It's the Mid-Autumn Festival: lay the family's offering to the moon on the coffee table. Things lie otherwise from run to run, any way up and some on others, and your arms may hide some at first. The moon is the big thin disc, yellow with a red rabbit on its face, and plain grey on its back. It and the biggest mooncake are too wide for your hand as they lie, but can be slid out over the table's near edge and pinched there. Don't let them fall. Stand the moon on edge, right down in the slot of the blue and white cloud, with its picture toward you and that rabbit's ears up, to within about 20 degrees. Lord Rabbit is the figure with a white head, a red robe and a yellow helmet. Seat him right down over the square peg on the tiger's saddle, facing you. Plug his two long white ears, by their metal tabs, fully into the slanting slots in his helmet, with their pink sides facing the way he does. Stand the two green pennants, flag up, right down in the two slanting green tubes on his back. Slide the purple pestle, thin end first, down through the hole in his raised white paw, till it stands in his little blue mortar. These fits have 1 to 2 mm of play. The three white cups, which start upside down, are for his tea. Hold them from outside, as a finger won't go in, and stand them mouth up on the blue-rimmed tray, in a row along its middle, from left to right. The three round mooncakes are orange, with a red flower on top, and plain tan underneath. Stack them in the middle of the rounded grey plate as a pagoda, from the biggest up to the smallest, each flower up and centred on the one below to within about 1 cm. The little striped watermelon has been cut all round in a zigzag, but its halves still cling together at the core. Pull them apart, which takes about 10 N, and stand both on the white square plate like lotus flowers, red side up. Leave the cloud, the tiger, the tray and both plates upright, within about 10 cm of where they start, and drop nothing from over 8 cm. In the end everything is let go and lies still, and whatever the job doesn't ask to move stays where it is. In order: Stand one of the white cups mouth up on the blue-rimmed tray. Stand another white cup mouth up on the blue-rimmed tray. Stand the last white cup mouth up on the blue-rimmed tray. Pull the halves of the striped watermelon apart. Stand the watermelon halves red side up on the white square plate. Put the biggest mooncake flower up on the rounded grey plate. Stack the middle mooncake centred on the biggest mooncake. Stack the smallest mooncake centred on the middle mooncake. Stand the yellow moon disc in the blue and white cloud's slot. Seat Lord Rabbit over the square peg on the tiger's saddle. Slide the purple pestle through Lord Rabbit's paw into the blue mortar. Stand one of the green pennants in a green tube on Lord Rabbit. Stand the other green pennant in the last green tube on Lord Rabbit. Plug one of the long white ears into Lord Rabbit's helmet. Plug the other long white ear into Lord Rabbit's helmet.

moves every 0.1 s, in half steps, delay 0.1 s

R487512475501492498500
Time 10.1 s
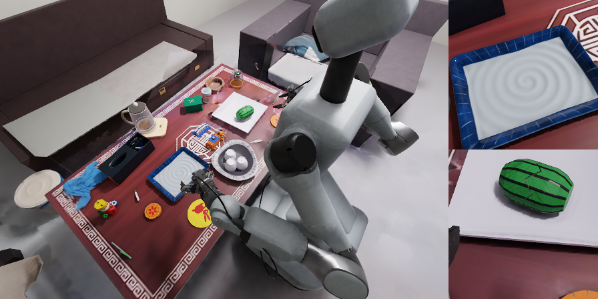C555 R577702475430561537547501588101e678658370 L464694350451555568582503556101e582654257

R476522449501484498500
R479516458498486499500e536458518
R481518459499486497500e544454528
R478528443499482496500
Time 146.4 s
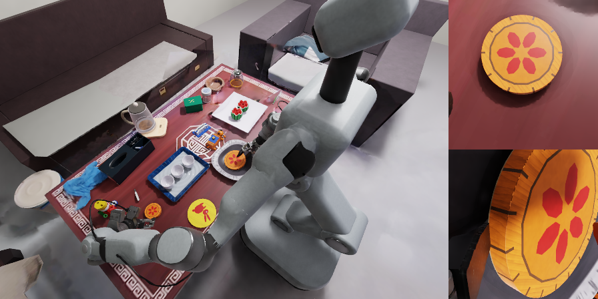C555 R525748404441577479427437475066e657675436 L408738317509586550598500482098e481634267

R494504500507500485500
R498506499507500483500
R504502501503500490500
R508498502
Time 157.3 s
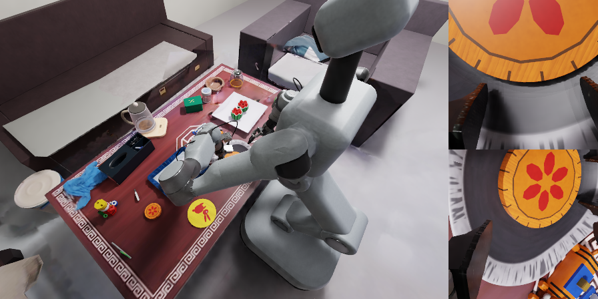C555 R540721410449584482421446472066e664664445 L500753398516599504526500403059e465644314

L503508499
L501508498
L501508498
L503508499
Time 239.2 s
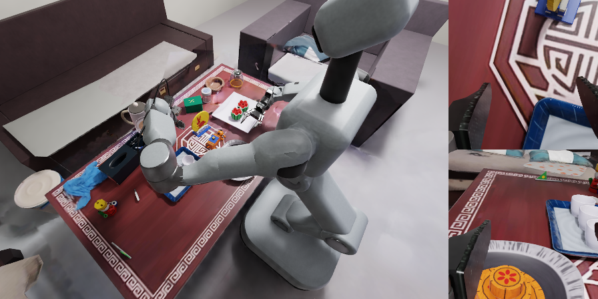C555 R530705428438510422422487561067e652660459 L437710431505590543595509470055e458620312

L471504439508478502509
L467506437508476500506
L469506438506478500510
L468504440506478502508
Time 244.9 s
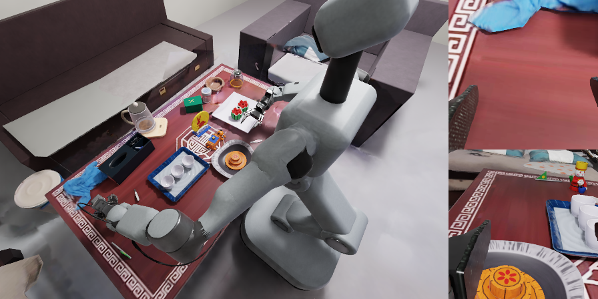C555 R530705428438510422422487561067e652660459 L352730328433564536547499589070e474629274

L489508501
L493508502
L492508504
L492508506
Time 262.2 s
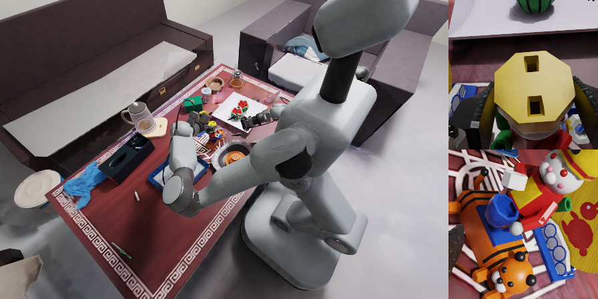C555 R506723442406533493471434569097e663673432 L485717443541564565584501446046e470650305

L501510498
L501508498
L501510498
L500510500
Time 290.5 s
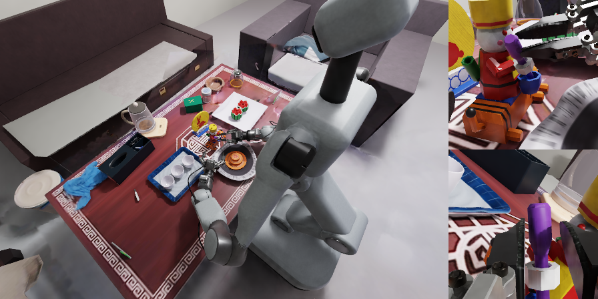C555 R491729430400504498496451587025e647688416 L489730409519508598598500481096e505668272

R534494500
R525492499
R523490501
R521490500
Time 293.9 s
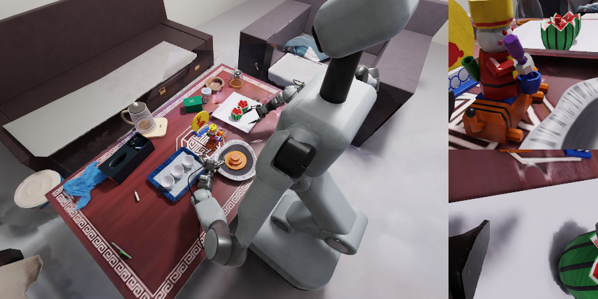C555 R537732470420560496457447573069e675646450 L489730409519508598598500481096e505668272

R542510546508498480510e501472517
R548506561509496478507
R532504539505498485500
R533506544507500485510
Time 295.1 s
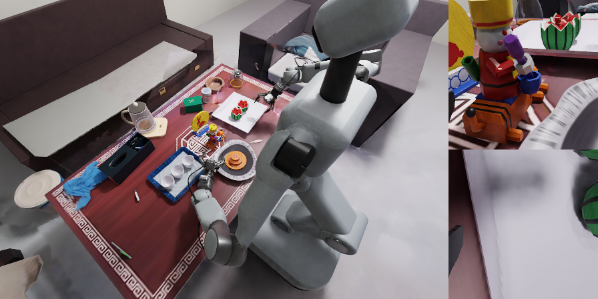C555 R560736497449586502433459562097e672632461 L489730409519508598598500481096e505668272

R544510547506498479500
R548508563509498478500
R529504542507498485500
R531504541507500485500
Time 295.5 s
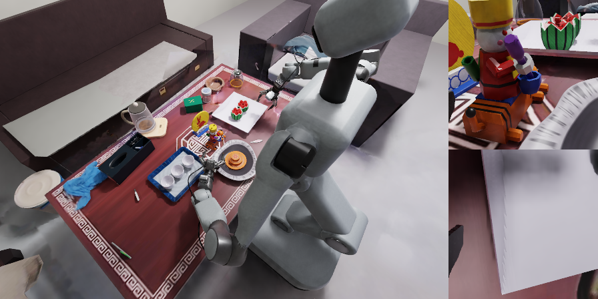C555 R568737506461592505427466559097e670633463 L489730409519508598598500481096e505668272

R543508549506498479500
R549508559509498478500
R528506538506500487500
R529508536504498487500
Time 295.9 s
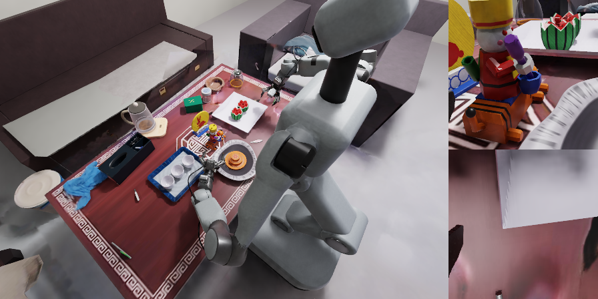C555 R576738515474596510422473556097e667635464 L489730409519508598598500481096e505668272

R542510546506496479500
R547508558509498478500
R526504537504500487500
R529506536504500487500
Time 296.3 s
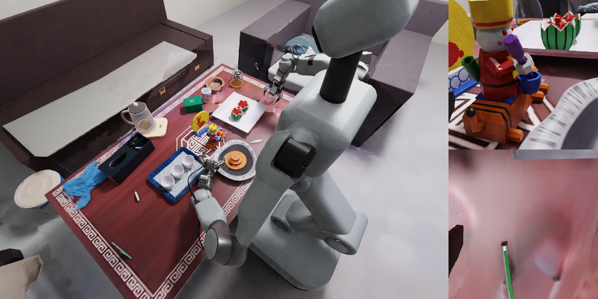C555 R584740524486598513418481553097e664638466 L489730409519508598598500481096e505668272

R542508548506498481500
R545510551506498479500
R529506536504498487500
R525506529504498489500
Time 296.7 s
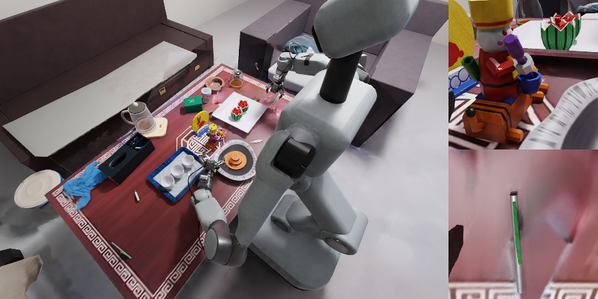C555 R592741533498598518414489551097e660641467 L489730409519508598598500481096e505668272

R527506529504500487500
R522506524504500489500
R519506520502498492500
R517504518502500492500
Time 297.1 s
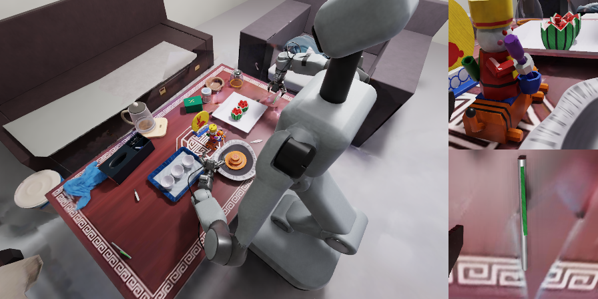C555 R596742538506598521413495549097e657642468 L489730409519508598598500481096e505668272

R515504513502500492500
R508504509
R510504509501500496500e495490509
R510504509e495488509
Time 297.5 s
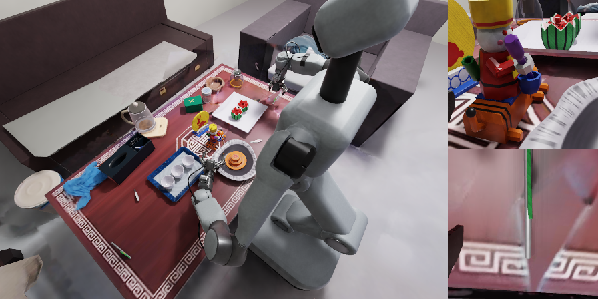C555 R598742540509597522413497549097e656643469 L489730409519508598598500481096e505668272

R512502510502500494500
R512502510
R505502506
R503502503
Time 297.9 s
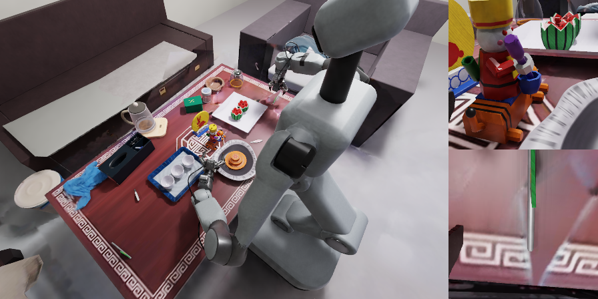C555 R600742542511597523413498549097e655642470 L489730409519508598598500481096e505668272

hold
hold
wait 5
R502504501501500498490
R502510501501500498490
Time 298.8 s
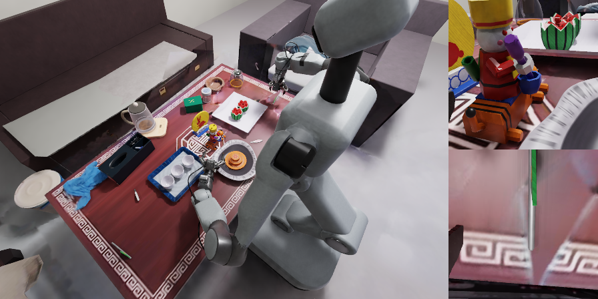C555 R600743542512597523413499549095e655642470 L489730409519508598598500481096e505668272

R502512501500500500492
R501508503
R503508503500502500486
R502510501500500500486
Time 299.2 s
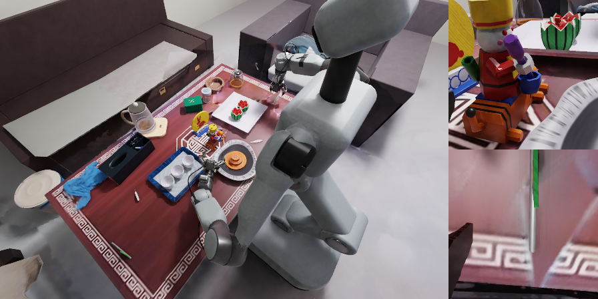C555 R601745542512597523413499549084e654643470 L489730409519508598598500481096e505668272

R501510503500500500491e496494505
R501508503e498490506
R505506506500502500486
R505506506500502500486
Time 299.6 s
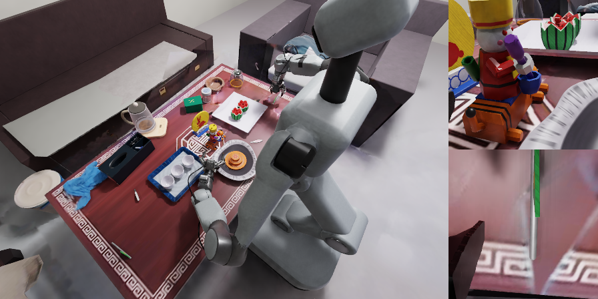C555 R601746543512597522413500549071e654643470 L489730409519508598598500481096e505668272

R503510503500500500491
R500508500
R502508501500500500486
R501510503500502500486
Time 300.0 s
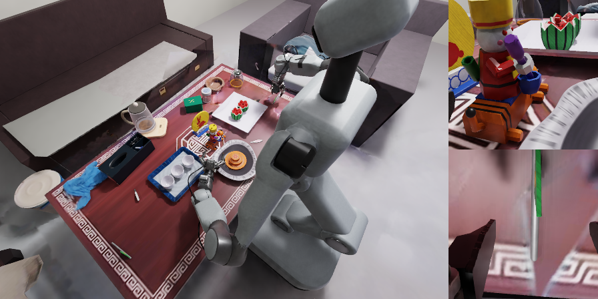C555 R601748543512597522413500549057e653643471 L489730409519508598598500481096e505668272

R501512503500502500491
R501508503
R501508503500500500486
R501510503500500500486
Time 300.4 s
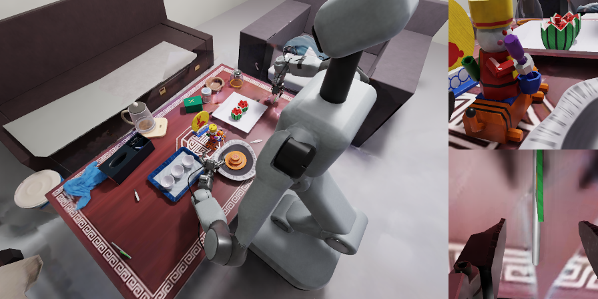C555 R602750544513597522413500550044e652644470 L489730409519508598598500481096e505668272

R501512503500500500491
R501506503
R501506503500500500494e499494504
R501508503500500500494e499494504
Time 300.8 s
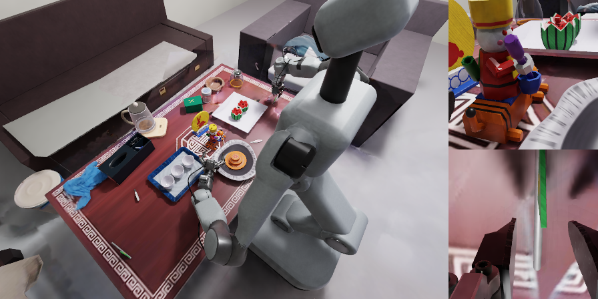C555 R601752544512597522413500549034e652645471 L489730409519508598598500481096e505668272

R505510504
R503506505
R501508503
R501510504
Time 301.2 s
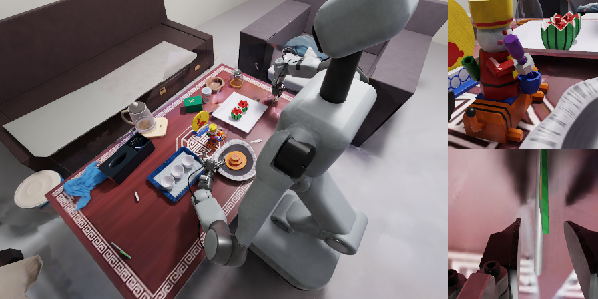C555 R602753544513597522413500550030e651645471 L489730409519508598598500481096e505668272

R501512503
R499508502
R501506503
R501508503
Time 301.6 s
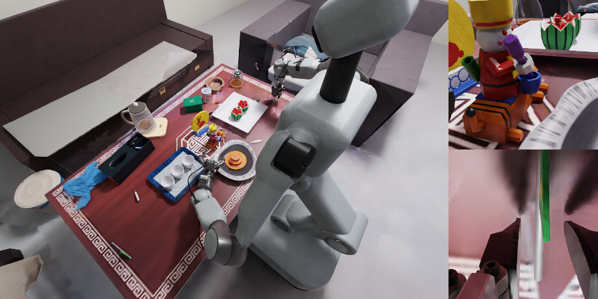C555 R603755545513597522413500550030e650646471 L489730409519508598598500481096e505668272

R501512503
R499508502
R499504502
R499504502
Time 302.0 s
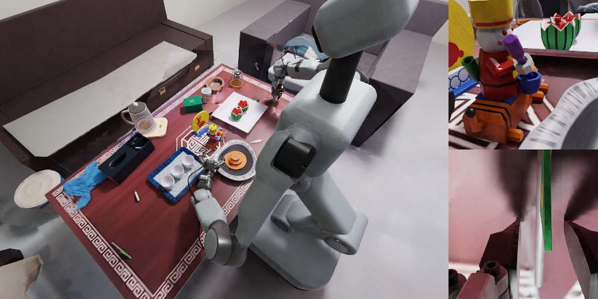C555 R603757545513597522413500550030e649647471 L489730409519508598598500481096e505668272

R500506500
R500506500
R500506500
R498508499
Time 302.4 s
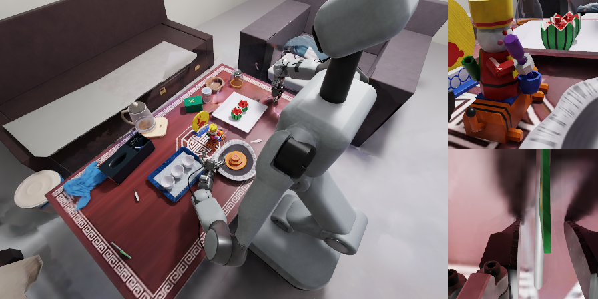C555 R603757545513597522413500550030e649647471 L489730409519508598598500481096e505668272

R500500500
R500500500
hold
hold
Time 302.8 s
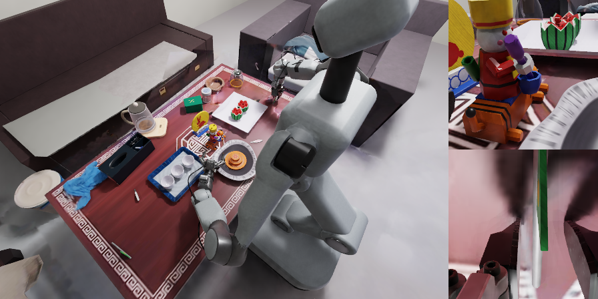C555 R603757546513597522413500549030e649647471 L489730409519508598598500481096e505668272

hold
R501500498500500500470
R500500500500500500469
R500500500500500500481
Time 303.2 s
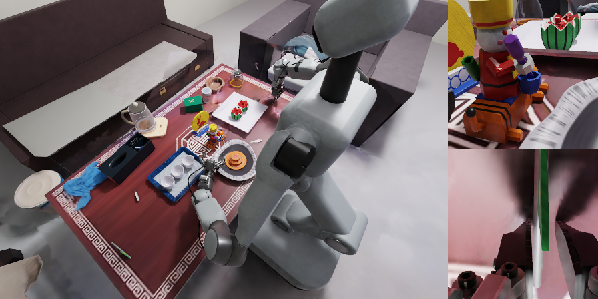C555 R603757545513597522413500549006e649647471 L489730409519508598598500481096e505668272

R500500500500500500494
R500500500500500500494
R500500500500500500494
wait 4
R498482499 L499500504497502501500
R498462499 L496498507
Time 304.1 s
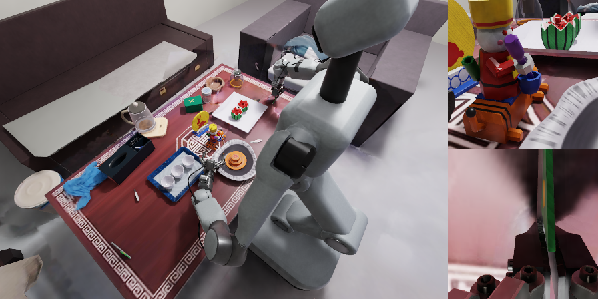C555 R603757545513597521413501549006e650646471 L489731409519509598598500481096e504668272

R485444493498504506494 L493494508497502501500
R470438482493508510494 L494496506496504501500e510508503
R454450471489510515494 L494496506e513512504
R445460468488512519494 L489494507499500502500
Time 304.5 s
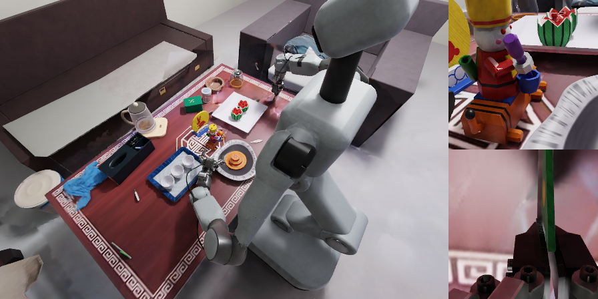C555 R597746541507599515416498554006e652643471 L488730411521511597598500479096e504669273

R458472474489510515494 L494500505
R458474472489512515494 L494498506497502501500
R452472466486514519494 L494498506
R458474472489512515494 L494496505497504501500e509510505
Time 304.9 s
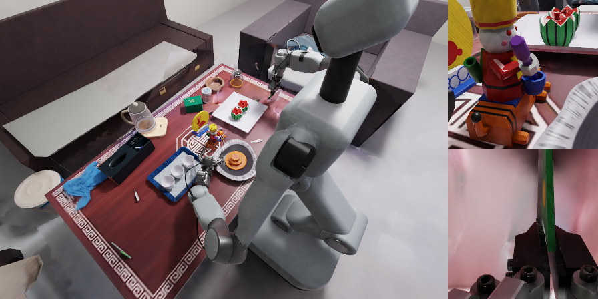C555 R587741533495600505422493562006e653642471 L487729412522512597598501478096e505670273

R458476472487512515494 L494498505e511512505
R450474464484512518494e505486504 L487496507498500499500
R457476470488512517494e507484504 L494500505
R460476473489512515494 L492496506497502501500
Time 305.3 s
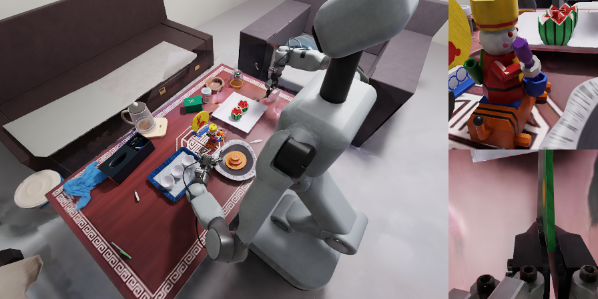C555 R578736527483598496429491569006e654641471 L486729413524514596597500476096e505671274

R450476464486514519494 L491496508497504501500
R455480469487510515494 L493496508
R458480468487510515494 L494500506497502501500
R449478463486514519494e509494499 L496500507497504501500
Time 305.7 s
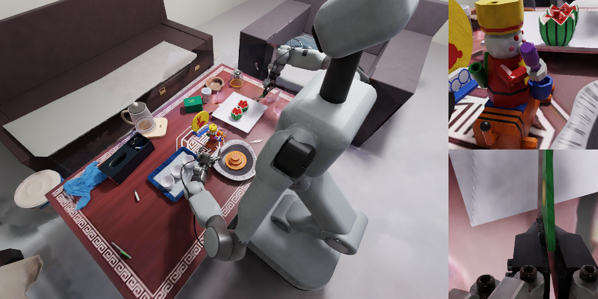C555 R568732519471595488436490577006e655640471 L485729415525516595597500474096e504671276

R458482468489512515494e509492499 L494498506e502506507
R462484467487510515494 L492500506497502501500e504508508
R451480462484514518494 L492498506496502501500
R457484470487512515494 L492498506
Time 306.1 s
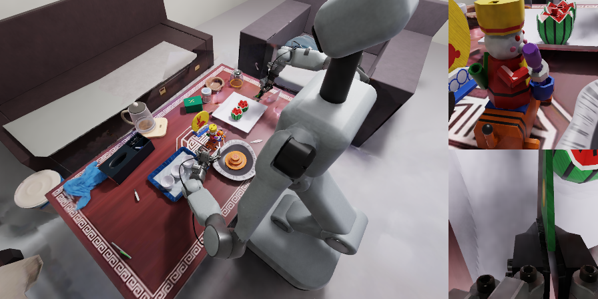C555 R558728512457588482446491584006e656640470 L484729416528518594596500472096e504672277

R456484466487510515494 L491494508497502501500
R447482461484514518494 L493498508497504501500
R456486466487512515494 L494498506
R458488466487510515494 L492500506497502501500
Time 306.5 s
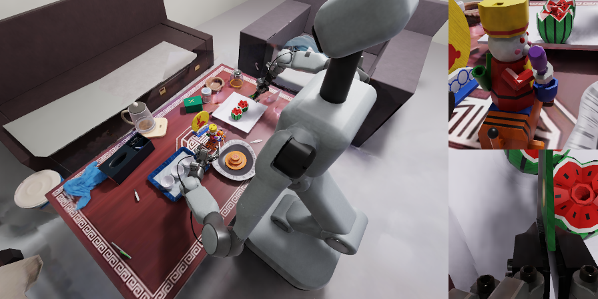C555 R549725505446581477454494589006e658643468 L482727418529519594595501470096e502672278

R449482463485514521494 L494500506495504503500
R456488466486512517494 L494498506
R459490462487510515494 L493496508497502501500
R447484463486514519494 L496500507496504501500
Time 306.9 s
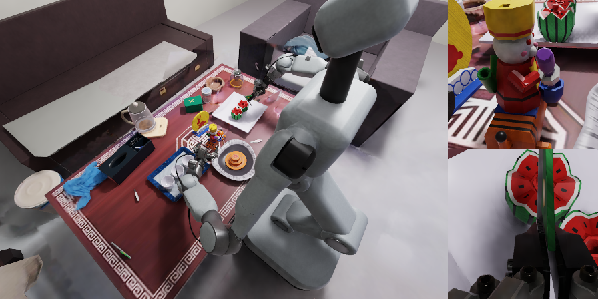C555 R539722498433570475463498593006e659646465 L481727419531522593595501469096e501671280

R459490464487510515494 L494498506
R459492464487510515494 L491498508497502501500
R447486463483514520494 L493500508496504501500
R457492462486510517494e497542470 L496498507
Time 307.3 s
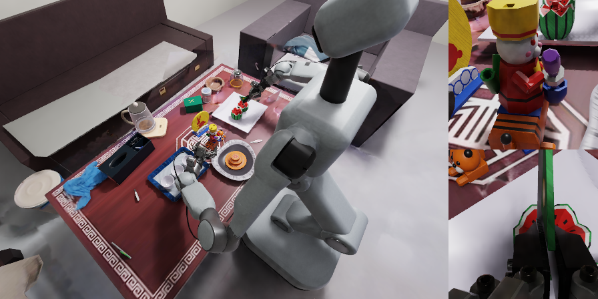C555 R528719490423558475472504596007e659653461 L480727420533524591594501466096e499671282

R459494464487512515494e496546465 L493498508497502501500
R448486465483516520494 L493500508496504501500
R457490464486510517494 L493498508
R458492466487510515494 L491498508497502501500
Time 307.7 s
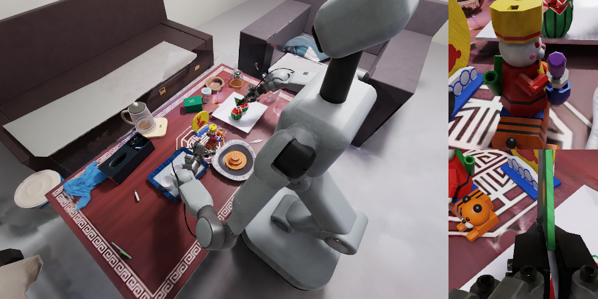C555 R519718483415546476479511597007e658662454 L479726422534525590593501464096e497671284

R446488465485514521494 L496500507496504501500
R455492463486510517494 L493498508
R459496464486512517494 L493498508497502501500
R448490465485514521494 L493500508495504503500
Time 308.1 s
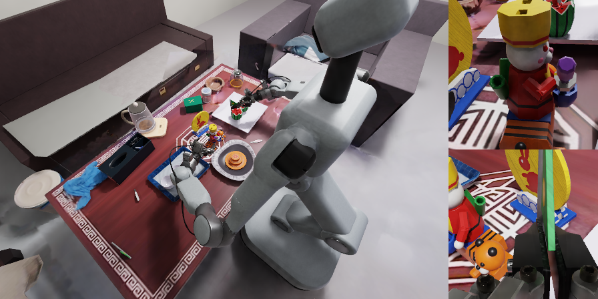C555 R509716477407533482487518598007e655670447 L478726424536528589593500463096e495671286

R457496462485510516494 L493498508
R458496468485512514494 L491496508497502501500
R450496466484514518494 L494500506496504501500
R459498462486510517494e471544445 L493498508
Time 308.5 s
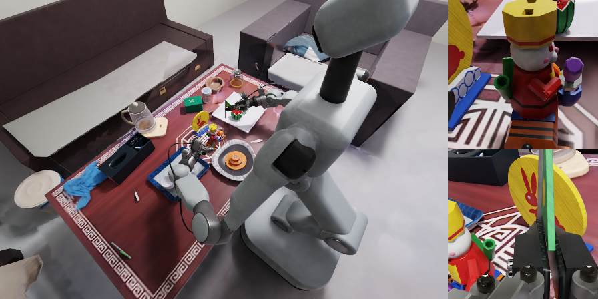C555 R499714469402518487492528596007e650679437 L477725425538530587592500460096e494671288

R462502467487512515494e467542444 L493498508497502501500
R458498474486514517494 L496500507496504501500
R459500469487510515494 L493498508
R476504482491506508494 L494498506
